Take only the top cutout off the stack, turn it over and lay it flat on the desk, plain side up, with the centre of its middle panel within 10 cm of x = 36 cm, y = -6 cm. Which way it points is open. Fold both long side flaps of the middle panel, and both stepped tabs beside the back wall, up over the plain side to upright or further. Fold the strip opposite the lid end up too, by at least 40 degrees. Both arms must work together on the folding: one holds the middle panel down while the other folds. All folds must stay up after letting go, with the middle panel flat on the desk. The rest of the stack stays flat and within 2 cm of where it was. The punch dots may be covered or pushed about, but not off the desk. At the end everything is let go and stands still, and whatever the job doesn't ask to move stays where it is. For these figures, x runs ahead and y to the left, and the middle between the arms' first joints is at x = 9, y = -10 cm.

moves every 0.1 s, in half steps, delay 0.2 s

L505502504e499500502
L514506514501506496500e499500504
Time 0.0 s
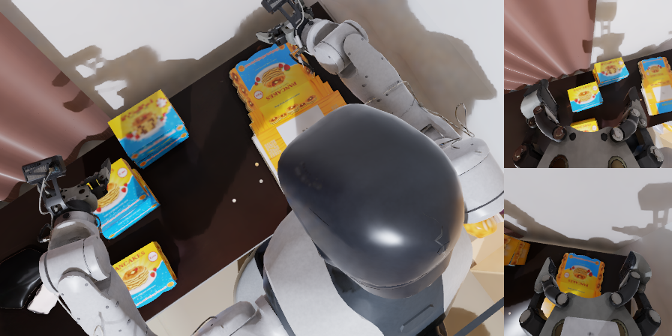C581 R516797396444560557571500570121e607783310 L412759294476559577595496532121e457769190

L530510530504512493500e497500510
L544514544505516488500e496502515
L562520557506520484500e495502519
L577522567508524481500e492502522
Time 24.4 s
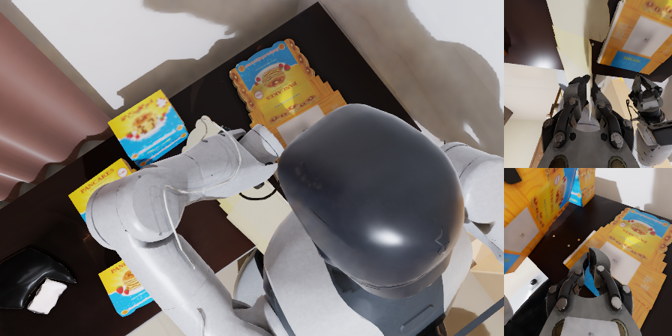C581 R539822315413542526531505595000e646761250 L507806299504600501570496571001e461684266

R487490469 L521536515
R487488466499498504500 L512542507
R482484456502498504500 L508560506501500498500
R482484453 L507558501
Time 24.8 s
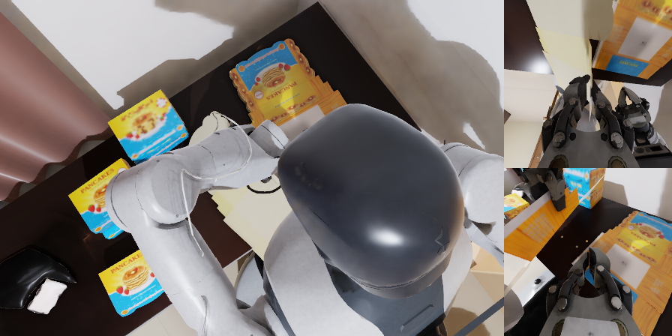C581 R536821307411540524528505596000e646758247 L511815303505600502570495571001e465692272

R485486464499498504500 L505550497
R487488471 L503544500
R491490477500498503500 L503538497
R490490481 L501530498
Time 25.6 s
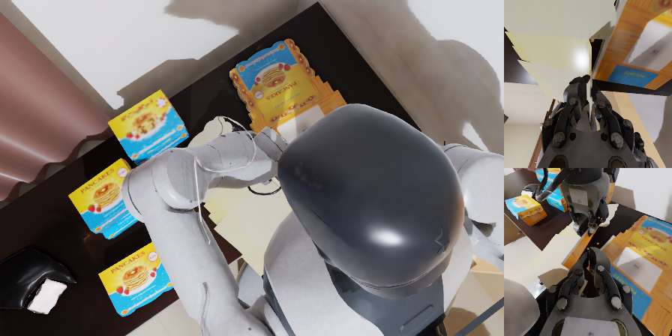C581 R532818297410538522526505597000e646755244 L512831304506600502570495571001e467705276

R495492493 L501512498e490520497
R496494492 L503510500
R496494492 L504510501
R497494495 L503508500
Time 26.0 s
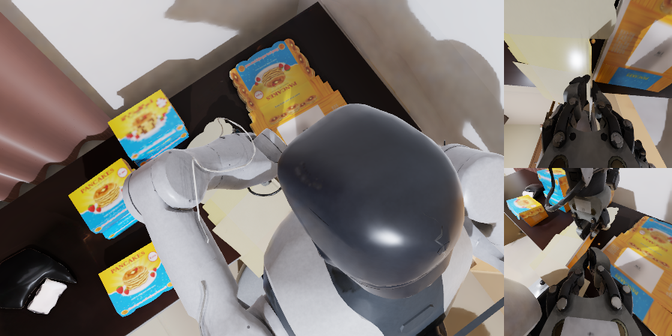C581 R531818295410538522525504597000e646755244 L512834303506600502571495571001e466708276

R497494497 L503504500
R497494497
R496494499
R498496499
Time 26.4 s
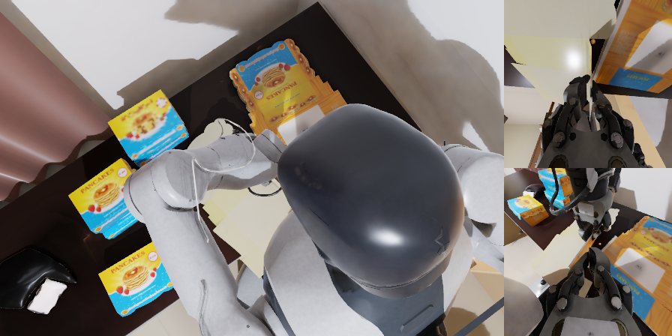C581 R531818295410538522526504597000e646755243 L512835304506600502570495571001e466709276

hold
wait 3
R492500491504490501500
R484500479507482501500
R477504468511472496500
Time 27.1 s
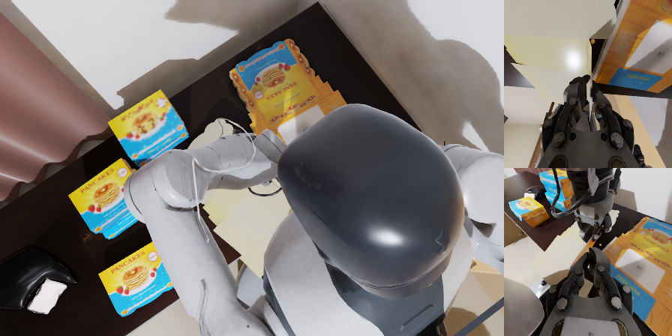C581 R530817294409536520523504597000e646755245 L512835303506600502570495571001e466709276

R474504460514466493500
R470504462518466491500
R468502463518466491500
R467502467516466490500 Le490508497
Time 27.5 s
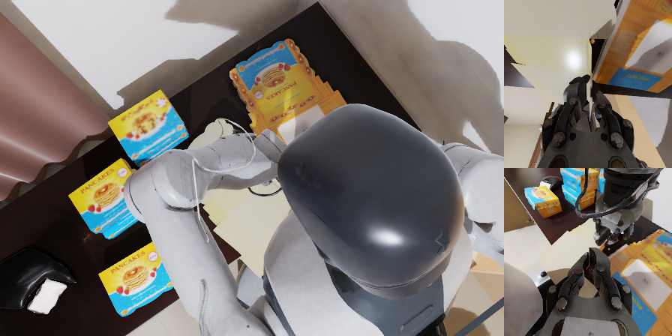C581 R525818286408540504502494600000e647760251 L512835303506600502570495571001e466709276

R466504475517466488500 Le488508495
R467508480519468487500
R468512482520470485500
R470514483520474483500
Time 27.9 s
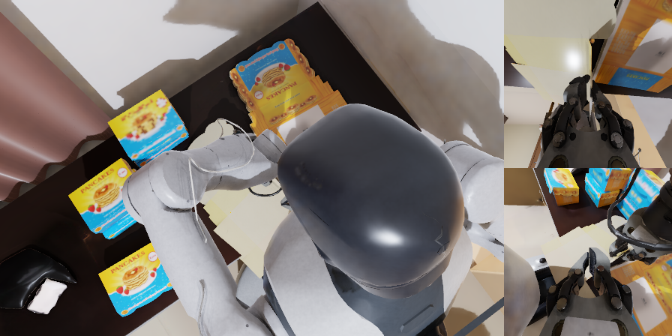C581 R519820279414549486476485596000e644767258 L512835303506600502570494571001e465710276

R469514484521476481500
R467516486521476481500e458546548
R469520487521476481500e454546555
R475530487522474480500
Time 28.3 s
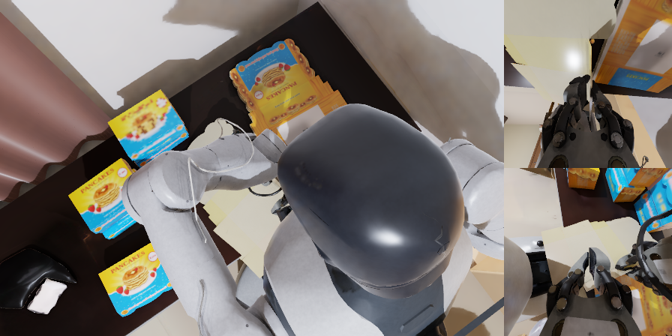C581 R514824275426564479456477587000e636776263 L512835303506600502570495571001e465710276

R472532487521476478500
R472536487521480478500e435538540
R469540487521480478500e437534551
R479556491518480481500
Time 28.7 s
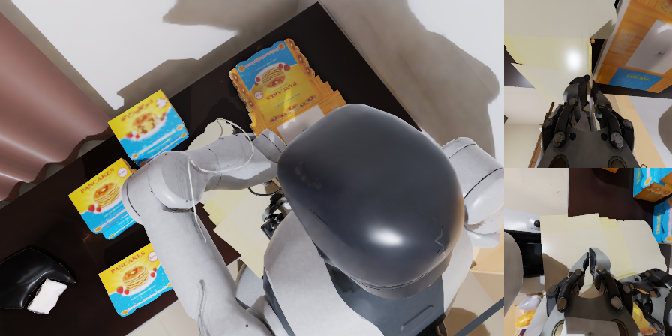C581 R510832272441578479438474574000e625783270 L512835303506600502570495571001e465710276

R480562493516486487500
R491560498509492492500e476508550
R494550498e490504559
R505554509
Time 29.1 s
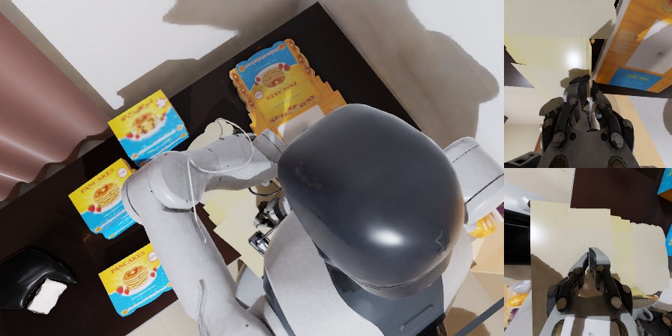C581 R506843269451585481429474565000e617787278 L512835303506600502570495571001e465710276

R505554507
R505536507 L500512500
R507524504e498498527 L500522500
R508522506e498498530 L499536502
